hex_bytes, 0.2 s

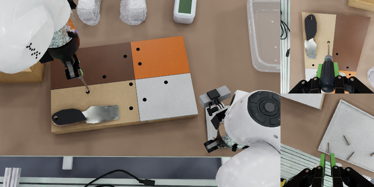R 206 808 141, 0 100 1, 90 0 44, 15. L -180 639 302, 0 100 0, -29 0 96, 27. Camera 856, -3 94 34, 100 3 0

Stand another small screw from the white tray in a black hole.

83880984B8027EF805E56820800816800800800FFF
